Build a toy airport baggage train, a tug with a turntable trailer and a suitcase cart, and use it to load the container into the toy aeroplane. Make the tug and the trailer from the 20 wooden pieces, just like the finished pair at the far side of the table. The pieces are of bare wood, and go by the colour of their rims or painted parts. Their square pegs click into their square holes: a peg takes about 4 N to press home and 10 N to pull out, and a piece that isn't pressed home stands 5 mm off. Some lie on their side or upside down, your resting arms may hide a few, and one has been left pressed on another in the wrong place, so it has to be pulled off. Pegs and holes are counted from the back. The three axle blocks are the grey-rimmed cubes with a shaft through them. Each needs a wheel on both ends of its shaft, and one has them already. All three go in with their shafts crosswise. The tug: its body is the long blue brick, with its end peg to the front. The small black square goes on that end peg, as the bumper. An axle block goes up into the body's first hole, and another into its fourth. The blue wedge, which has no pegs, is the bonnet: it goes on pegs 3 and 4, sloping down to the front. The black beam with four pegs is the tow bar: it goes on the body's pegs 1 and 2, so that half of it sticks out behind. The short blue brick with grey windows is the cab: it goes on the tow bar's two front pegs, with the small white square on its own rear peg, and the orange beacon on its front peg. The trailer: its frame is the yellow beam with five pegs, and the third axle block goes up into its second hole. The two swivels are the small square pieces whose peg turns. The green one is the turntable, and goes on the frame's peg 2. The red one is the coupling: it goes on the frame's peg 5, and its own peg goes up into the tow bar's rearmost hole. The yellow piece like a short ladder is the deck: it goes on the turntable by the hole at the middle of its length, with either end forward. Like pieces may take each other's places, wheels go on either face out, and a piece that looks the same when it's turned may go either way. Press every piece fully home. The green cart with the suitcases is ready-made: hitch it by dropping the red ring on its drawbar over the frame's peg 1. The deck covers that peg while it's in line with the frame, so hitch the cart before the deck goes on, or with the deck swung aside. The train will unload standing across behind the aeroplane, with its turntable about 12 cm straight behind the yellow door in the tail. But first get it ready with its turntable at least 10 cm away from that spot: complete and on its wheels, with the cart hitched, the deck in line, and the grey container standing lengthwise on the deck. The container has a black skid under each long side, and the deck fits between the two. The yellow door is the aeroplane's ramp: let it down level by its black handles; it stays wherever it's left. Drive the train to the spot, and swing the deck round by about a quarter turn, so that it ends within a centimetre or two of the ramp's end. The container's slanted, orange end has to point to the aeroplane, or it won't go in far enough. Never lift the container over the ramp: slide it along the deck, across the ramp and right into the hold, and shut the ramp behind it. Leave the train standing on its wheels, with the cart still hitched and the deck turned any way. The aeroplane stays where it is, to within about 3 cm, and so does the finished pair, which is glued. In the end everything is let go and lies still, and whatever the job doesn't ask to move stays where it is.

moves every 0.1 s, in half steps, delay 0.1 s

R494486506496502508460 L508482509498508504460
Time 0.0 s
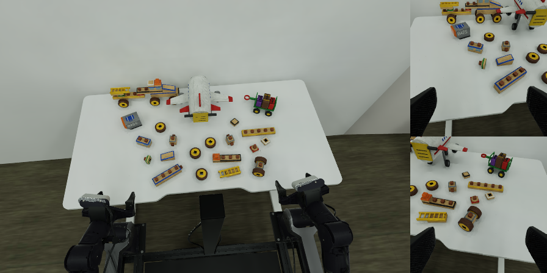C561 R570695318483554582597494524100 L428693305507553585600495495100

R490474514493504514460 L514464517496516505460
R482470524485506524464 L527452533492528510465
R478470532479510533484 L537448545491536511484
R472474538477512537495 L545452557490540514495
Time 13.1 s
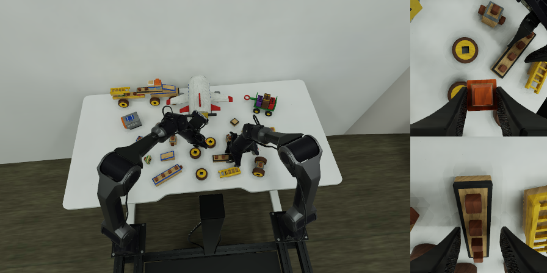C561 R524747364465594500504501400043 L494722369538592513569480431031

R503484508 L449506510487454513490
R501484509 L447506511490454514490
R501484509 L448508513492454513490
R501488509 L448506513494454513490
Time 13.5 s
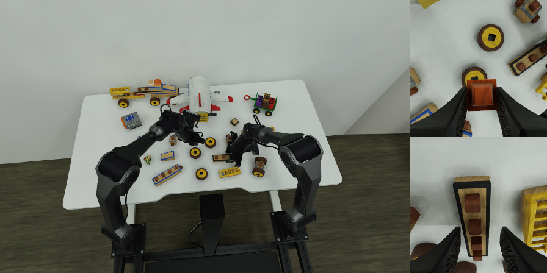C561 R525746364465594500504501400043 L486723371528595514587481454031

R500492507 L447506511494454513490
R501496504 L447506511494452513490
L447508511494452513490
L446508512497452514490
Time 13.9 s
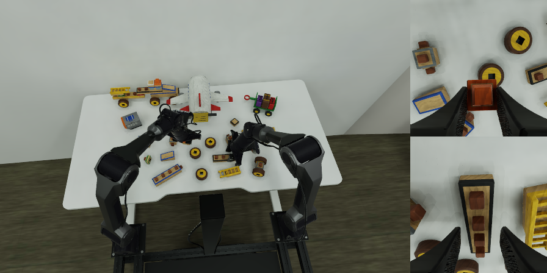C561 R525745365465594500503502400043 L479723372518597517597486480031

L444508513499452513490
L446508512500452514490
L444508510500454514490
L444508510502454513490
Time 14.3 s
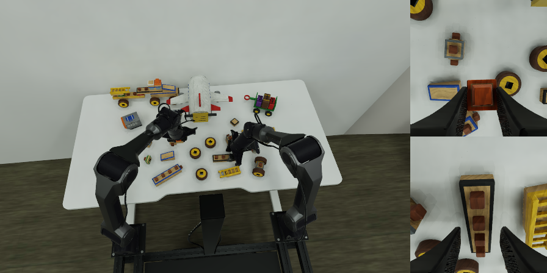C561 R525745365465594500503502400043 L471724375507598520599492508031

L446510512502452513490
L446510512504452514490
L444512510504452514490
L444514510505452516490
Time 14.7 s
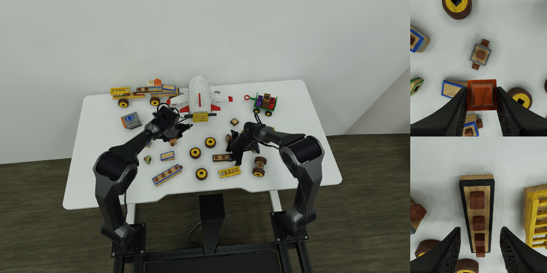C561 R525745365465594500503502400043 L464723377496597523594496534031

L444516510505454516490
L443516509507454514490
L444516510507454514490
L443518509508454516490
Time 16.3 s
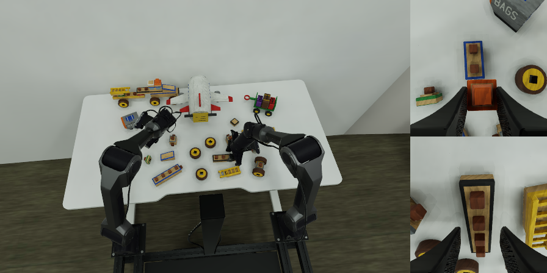C561 R525745365465594500503502400043 L440730382458588523538494592031

L482530495497494509490
L484528494496496508490
L487522494496500508490
L488518493494502506490
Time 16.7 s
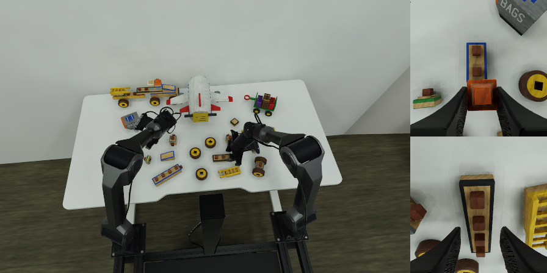C561 R525745365465594500503502400043 L439732382456587522534494594031

L489516495494502506490
L491516494494502506490
L491516494494504506490
L494512494496502505490
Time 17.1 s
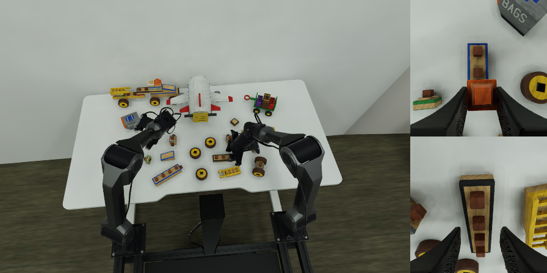C561 R525745365465594500503502400043 L438733382455587521534495594031

L496506498
hold
hold
hold
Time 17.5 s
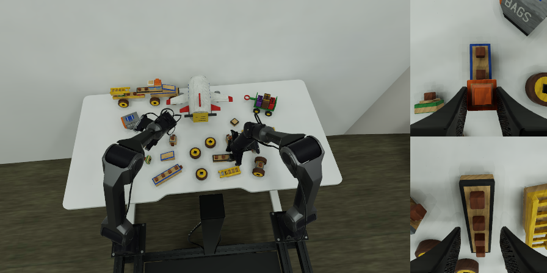C561 R525745365465594500503502400043 L437734381454586520535497594031

hold
L488502503
L480504506
L477506508
L481506510500504500490
L485506510
L485506510
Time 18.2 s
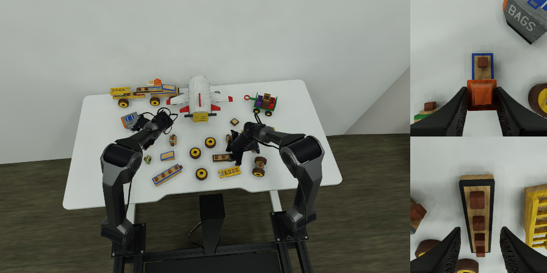C561 R525745365465594500503502400043 L433735382453586519534497594031

L488504508
L496506505
L501508504
L502508503
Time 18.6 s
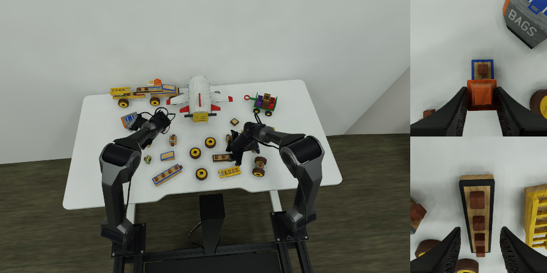C561 R525745365465594500503502400043 L431736383453586520534497594031

L502508503
L502506503
L502504503
L504502502
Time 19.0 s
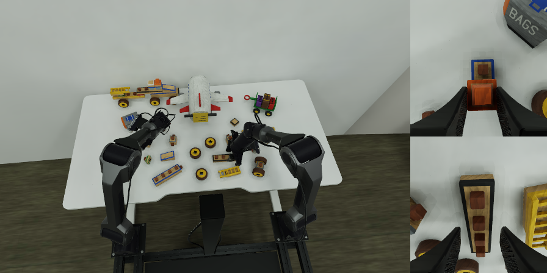C561 R525745365465594500503502400043 L431737383453586520535498594031

L504502502
L502502503
hold
hold
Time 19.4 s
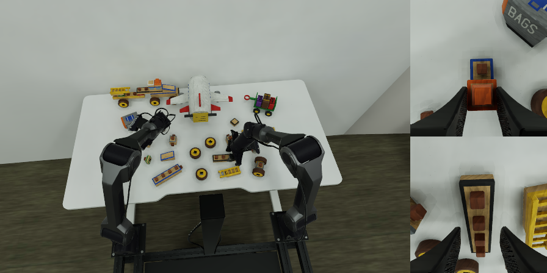C561 R525745365465594500503502400043 L431737383454586520535497594031

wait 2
L504498499
L506498498
L504502499
L506506501
L506508501
L506510501
L506508501
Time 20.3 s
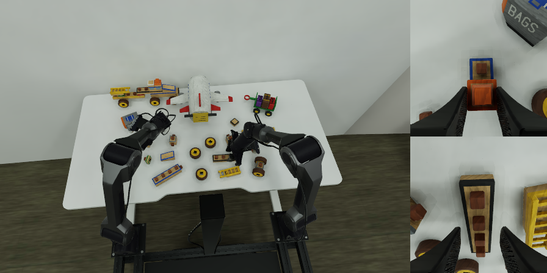C561 R525745365465594500503502400043 L431738383453586520536497593031

L504508499
L504508499
L504508499
L504508499
L504506499
L503506498
L503506498
L503506498
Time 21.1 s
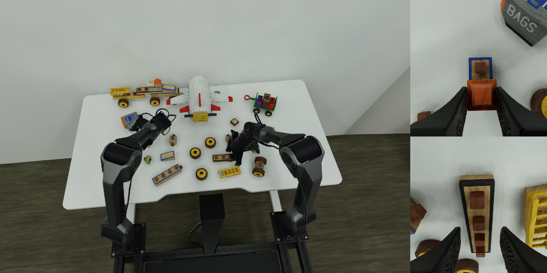C561 R525745365465594500503502400043 L432738383453586521536497593031

hold
L502496499
L502496499
L502496499
L502496499
L502496499
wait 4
L499508496
L497516492497500499490
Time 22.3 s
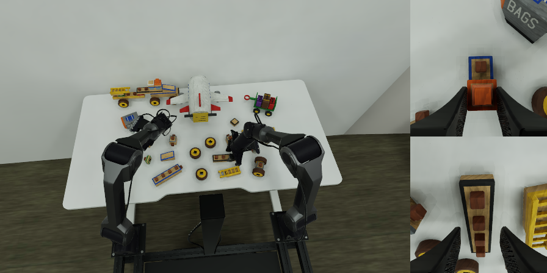C561 R525745365465594500503502400043 L432739383454586520536497593031

L498516494
L497520492496500501490
L496526491494498499490
L495530489493498500490
L495536489493498500490
L496540486491498501490
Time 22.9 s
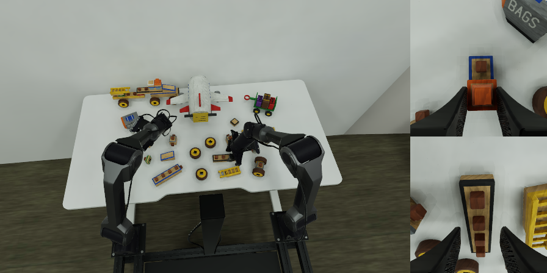C561 R525745365465594500503502400043 L432739383454586520536497593031

L495544484490498499490
L495540484490498499490
L494536487493498500490
L494536487493498500490
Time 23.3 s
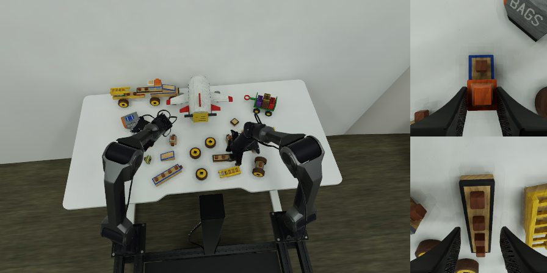C561 R525745365465594500503502400043 L432740383453586520535498594030

L494536487493498500490
L494536487492500498490
L494536487492500498490
L494536487491500501490
L495536484491500501490
L493536486491498501490
R521482498501504502500 L493514497497500499490
R541464497501508502500 L493494507503502501490
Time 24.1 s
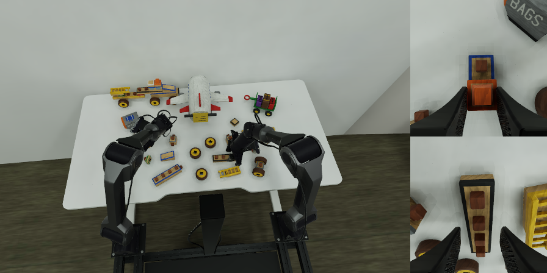C561 R525745365465593501503502400043 L432740383453586520535497594030

R563460490501512502540 L494496506500502500514
R574466482498512501540 L493498504500500500514
R576472476497512499536 L493498504500500500511
R577478471499512498517 L503484501
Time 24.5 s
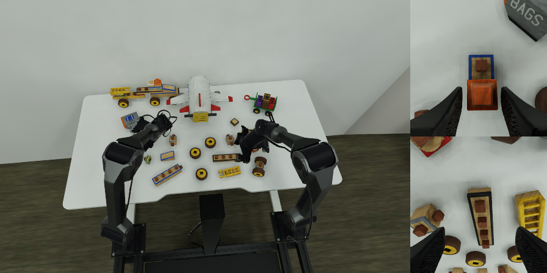C561 R535737365463593506495504400083 L432740383453586520535497594043

R578482465499514498506 L512470497
R576484462498514497500 L518460495
R574492456496514498500 L514464500
R566500454496514498500 L505476504
